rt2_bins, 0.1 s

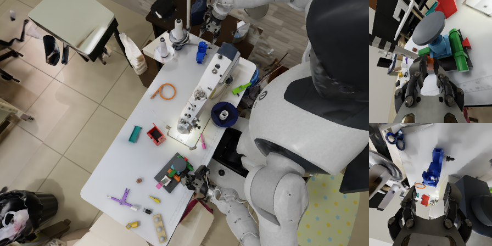R 479 -360 161, 18 32 -93, -94 -23 -26, 72. L 219 353 64, 95 5 -30, -18 -72 -67, 14. Camera 237 308 1017, 12 -21 -97, -87 -50 0

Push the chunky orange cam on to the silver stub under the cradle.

0 128 128 128 128 128 128 103 127 127 126 144 125 128 255
